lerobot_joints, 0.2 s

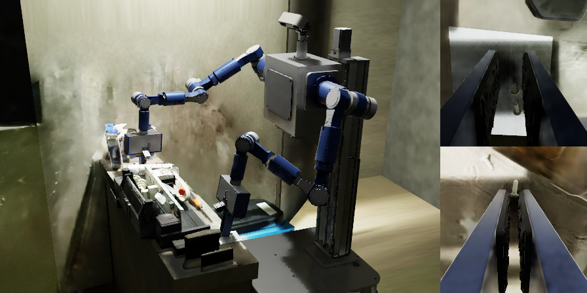R joints -30 86 68 -36 21 89 -91, 594 -263 17, 8 1 -100, 98 19 8, 4. L joints -109 -74 125 -115 -18 111 -41, 442 346 22, 20 0 -98, 1 -100 0, 13. Camera 940 1678 841, -32 -88 -34, -94 34 0
{"right_j1.pos": -30.4, "right_j2.pos": 85.8, "right_j3.pos": 67.9, "right_j4.pos": -36.1, "right_j5.pos": 20.7, "right_j6.pos": 88.5, "right_j7.pos": -91.1, "right_grip.pos": 5, "left_j1.pos": -109.2, "left_j2.pos": -74.1, "left_j3.pos": 125.0, "left_j4.pos": -115.1, "left_j5.pos": -18.3, "left_j6.pos": 111.1, "left_j7.pos": -41.5, "left_grip.pos": 15}

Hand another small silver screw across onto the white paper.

{"right_j1.pos": -32.7, "right_j2.pos": 83.6, "right_j3.pos": 67.0, "right_j4.pos": -48.4, "right_j5.pos": 22.5, "right_j6.pos": 97.1, "right_j7.pos": -80.0, "right_grip.pos": 0, "left_j1.pos": -113.1, "left_j2.pos": -75.2, "left_j3.pos": 122.2, "left_j4.pos": -116.9, "left_j5.pos": -23.3, "left_j6.pos": 115.9, "left_j7.pos": -41.8, "left_grip.pos": 16}
